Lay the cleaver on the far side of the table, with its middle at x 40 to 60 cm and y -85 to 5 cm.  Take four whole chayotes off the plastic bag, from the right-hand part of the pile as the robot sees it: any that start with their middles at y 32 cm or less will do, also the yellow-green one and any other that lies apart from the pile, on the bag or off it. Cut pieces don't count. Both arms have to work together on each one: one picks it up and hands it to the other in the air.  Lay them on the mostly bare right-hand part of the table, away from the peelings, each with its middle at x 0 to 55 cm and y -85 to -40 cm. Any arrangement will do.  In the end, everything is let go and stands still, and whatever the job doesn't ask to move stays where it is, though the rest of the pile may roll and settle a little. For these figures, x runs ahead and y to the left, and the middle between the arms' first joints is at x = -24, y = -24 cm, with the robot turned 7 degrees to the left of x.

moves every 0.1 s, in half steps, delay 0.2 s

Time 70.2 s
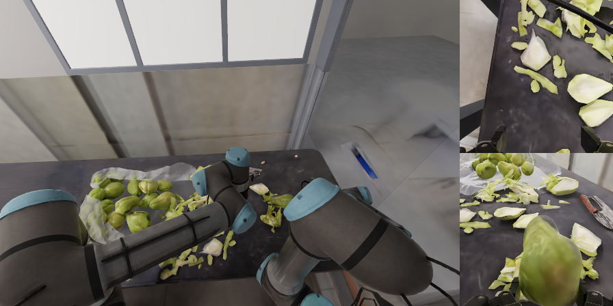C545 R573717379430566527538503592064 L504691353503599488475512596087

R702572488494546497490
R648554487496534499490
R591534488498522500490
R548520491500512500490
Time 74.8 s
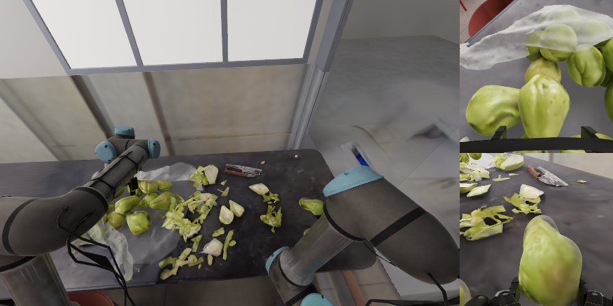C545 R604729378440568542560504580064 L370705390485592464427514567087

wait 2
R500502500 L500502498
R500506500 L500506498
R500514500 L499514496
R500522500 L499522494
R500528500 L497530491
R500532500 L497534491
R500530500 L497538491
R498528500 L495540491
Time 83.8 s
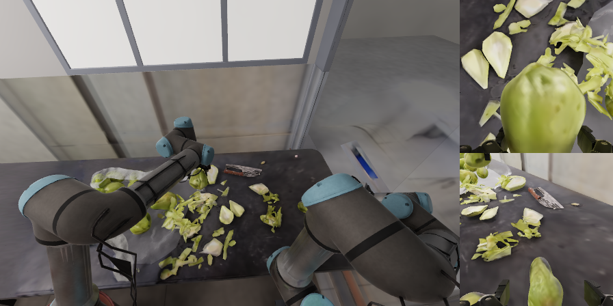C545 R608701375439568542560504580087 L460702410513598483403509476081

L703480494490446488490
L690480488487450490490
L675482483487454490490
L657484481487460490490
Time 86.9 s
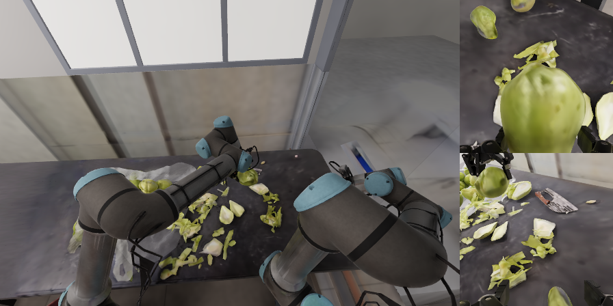C545 R585696390431570519558537573087 L512697407531593482427512433081

R306466562431504501500
R299466553432504497500
R297466542435504492500
R301468531439504488500
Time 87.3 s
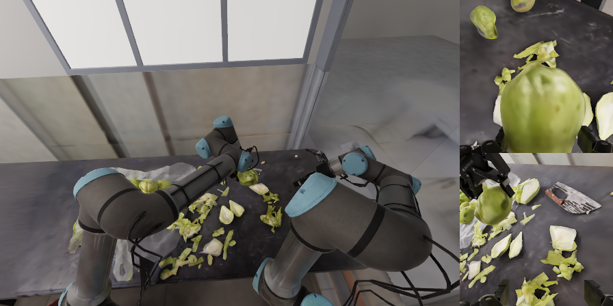C545 R565692397430571502558555560087 L512697407531593482427512433081

R308470520444504485500
R320472512448504484500
R337476504454504483500
R358480500462504484500
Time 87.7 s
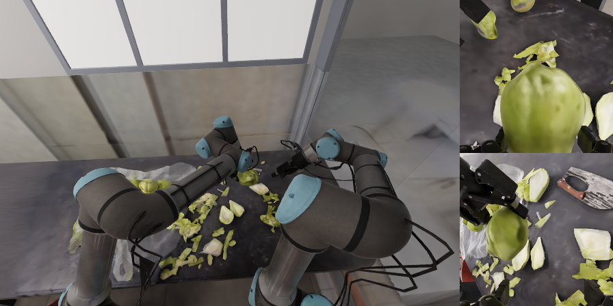C545 R539688401434573484562566542087 L512697407531593482427512433081

R385484496470502487500
R416488495477502490500
R446492495487502494500
R470496497492500497500
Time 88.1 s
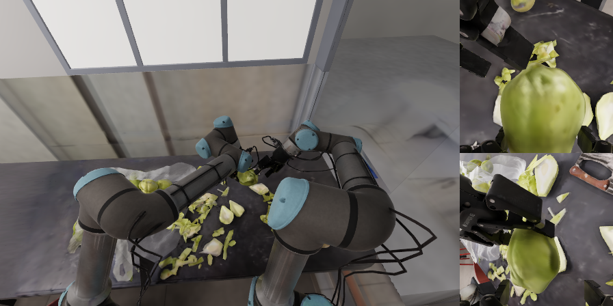C545 R525686400438574475566567533087 L512697407531593482427512433081

R484498499
R492498501
hold
hold
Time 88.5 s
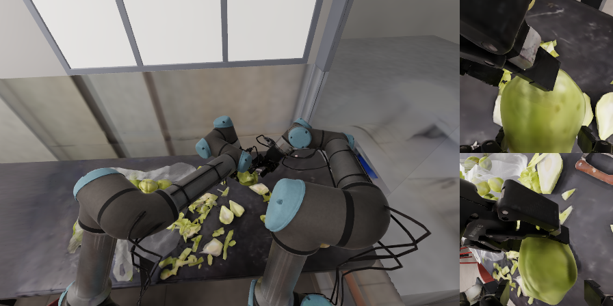C545 R522685400439574473567567531087 L512697407531593482427512433081

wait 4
R500504500
R498506498
R495510495
R491516494
R487520492
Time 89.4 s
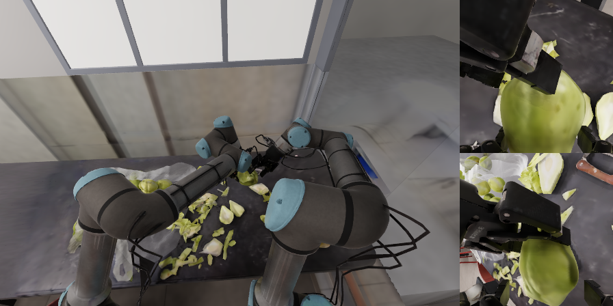C545 R521685400439574472567567531087 L512697407531593482427512433081

R485522492
R483522491
R483522491
R485518492
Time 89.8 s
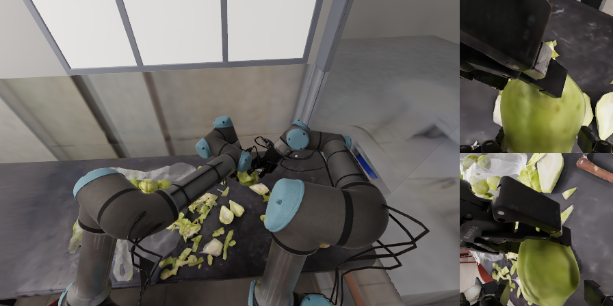C545 R520688399439574472567567531087 L512697407531593482427512433081

R487516492
R491510494
R493506495
R496504497500500500460
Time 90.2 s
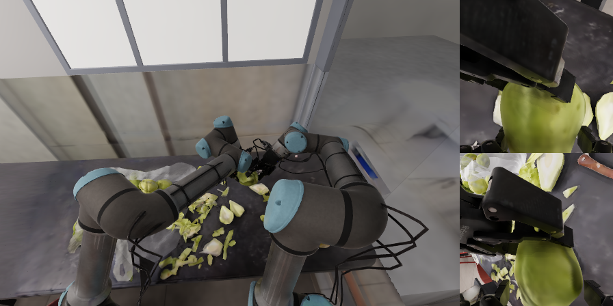C545 R518690399439574472567567531087 L512697407531593482427512433081

R496502497500500500460
R498500498500500500460
hold
R496500497498502500460
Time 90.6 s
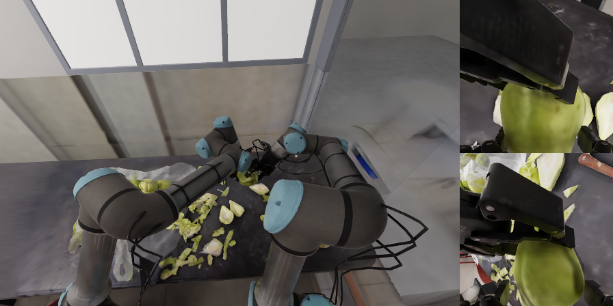C545 R518691399439574472568567531075 L511697407531593482427511433081

R496500497498502500460 L504500501
R496500497498502500460 L504498501502500498514
R496500497500500502460 L504498501502500498507
R496500497 L502494500500500498507
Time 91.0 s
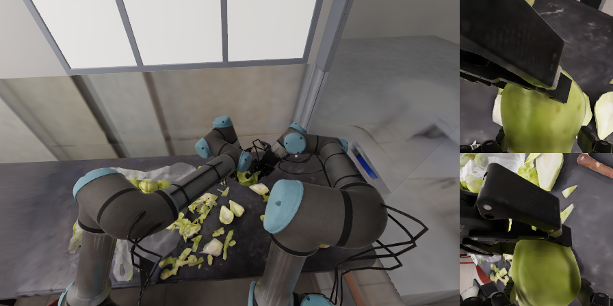C545 R518691399439574472568567530073 L511697407531593482427511433081

R496498497 L502492500500500498507
R496498497 L500484502500500500506
L495480503
L491474505
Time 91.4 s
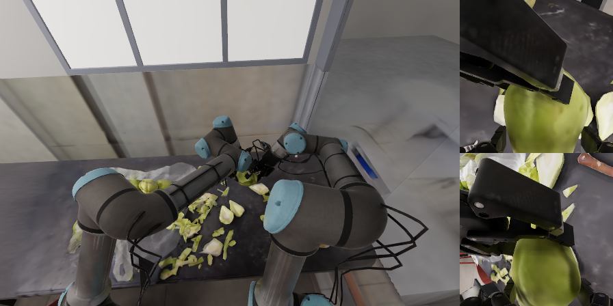C545 R518691398439574472567567530073 L512696407532593482427512433087

L489470506
L489468508
L489466508
L491474507
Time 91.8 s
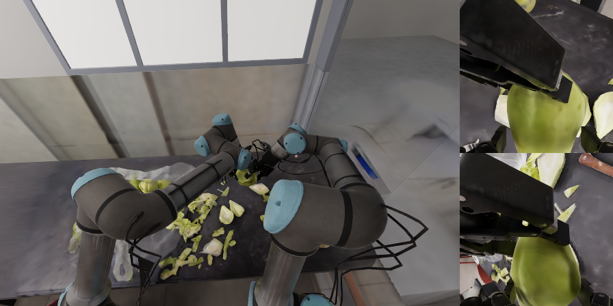C545 R517691398439574472567568531073 L511693407531593482427512433087

L491474507
L491476505
L491478505
R502500500 L491478505
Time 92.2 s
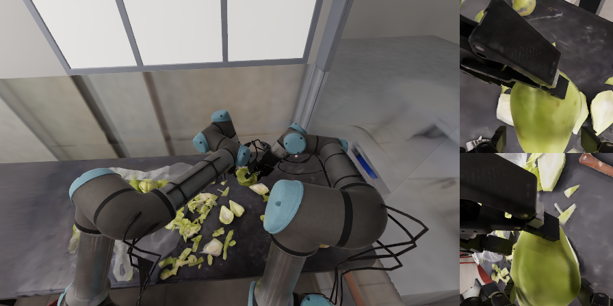C545 R517691398439574472567567531073 L510689408531593482427512433087

R504498501 L491480505
R504496501 L493480505
R504496501 L493484505
R508490503 L493480505
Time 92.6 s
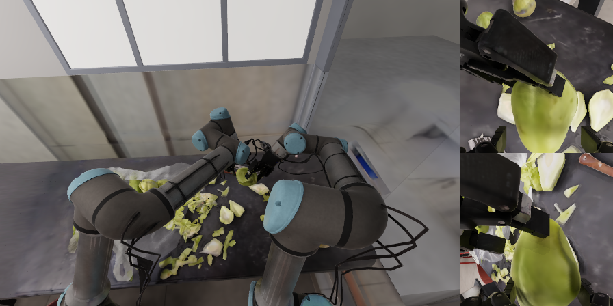C545 R518691398438574472567568530073 L509687409531593482427512433087

R513484508 L491476505
R517478509 L491472507
R520476511 L489470506
R519478509 L491474505
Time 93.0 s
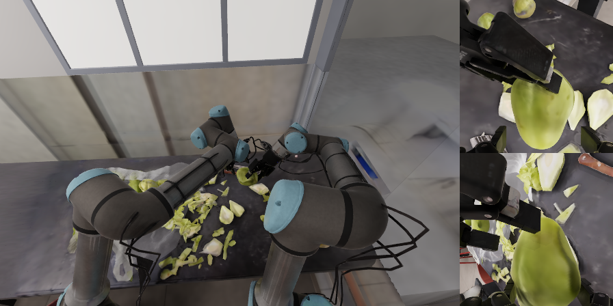C545 R519689399438574472567568530073 L508684409531593482427512433087

R515482508 L493478505
R511488506 L495484503
R505492505 L498490502
R504496503 L498494502
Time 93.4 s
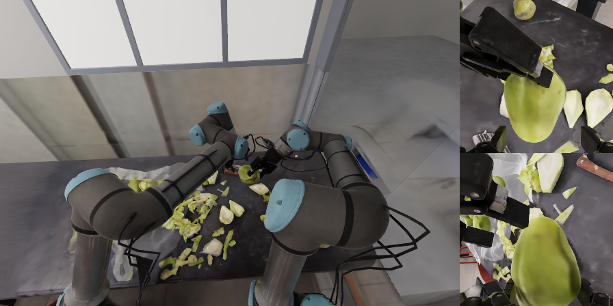C545 R521687399439574472567567530073 L507681410531593482427512433087

hold
hold
hold
hold
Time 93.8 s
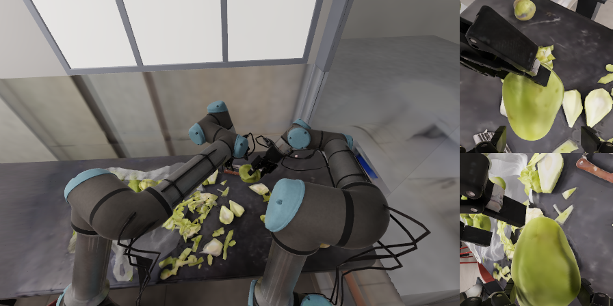C545 R521686400439574472567567531073 L506680410531593482427512433087

R508506503500498498490
R525516508503490496490
R552532514505478493490
R588550520508464489490
R623570528510448487490
R659586532510434485490
R689598534508422485490
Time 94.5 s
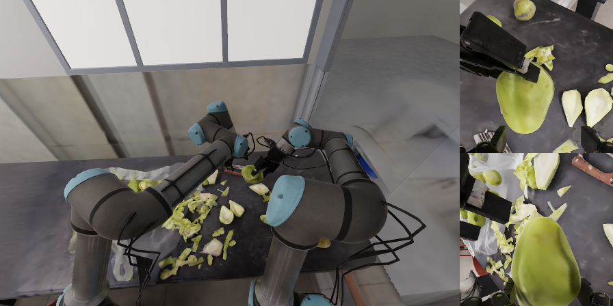C545 R531692402446577467565564542073 L506680410531593482427512433087

R713604534506412487490
R730608531502406490490
R741606528497402495490
R685580520494424497490
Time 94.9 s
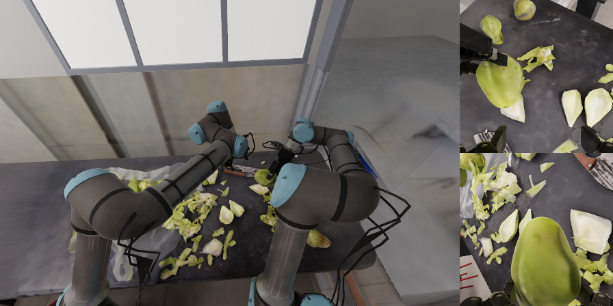C545 R555704406465581454550558564073 L506680410531593482427512433087

R684576517492426501490
R680570515487428504490
R682568515485428506490
R674564512483430507490
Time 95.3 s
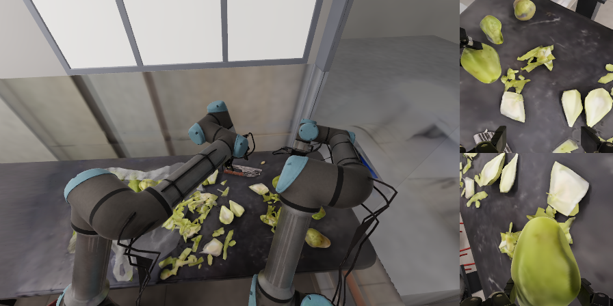C545 R575713408480580444530560574073 L506680410531593482427512433087

R650554510485440508490
R614540506487454506490
R574526504491470505490
R542516503496482501490
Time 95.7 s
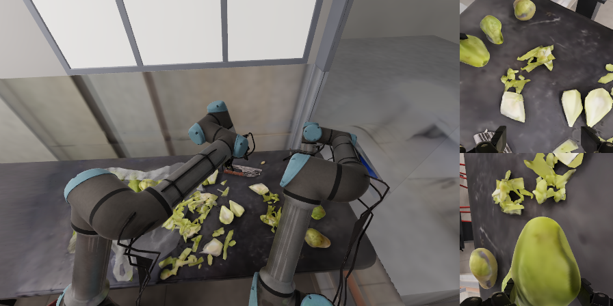C545 R597720410496575434506566575073 L506680410531593482427512433087

R522508502498492502490
R510504500
R504502501
hold
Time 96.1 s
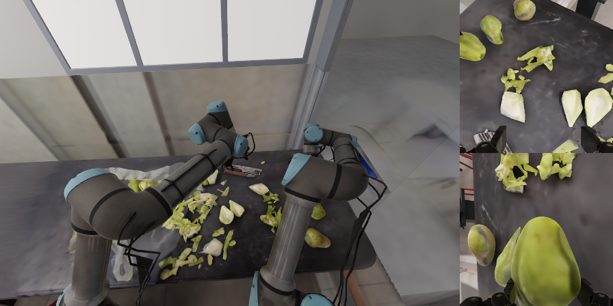C545 R601722410499574433501567574073 L506680410531593482427512433087

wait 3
L491506503502502500500
L466518511510502504500
L426536521519504509500
L373554532530504517500
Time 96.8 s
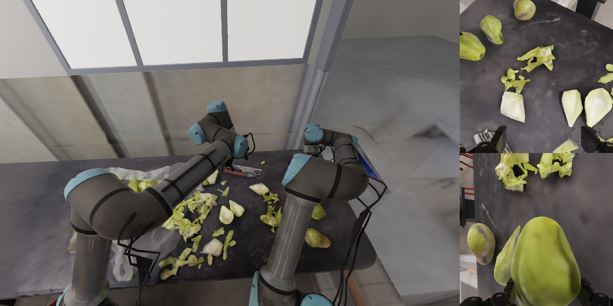C545 R601722410499574433501567574073 L505682410530594483426512433087

L321570540539506524500
L271584540547508534500
L309566530538506528500
L276570521543506533500
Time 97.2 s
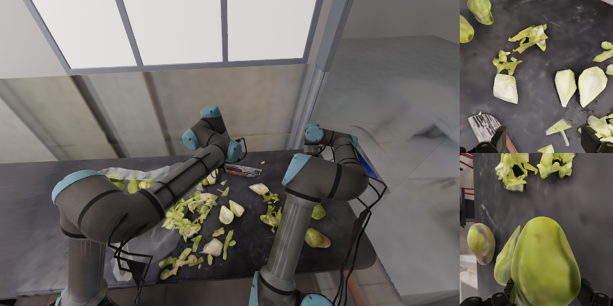C545 R601722410499574433501567574073 L487690415522598496424515437087

L248570508544506540500
L293554503537504532500
L259556490540504541500
L233552471541502545500
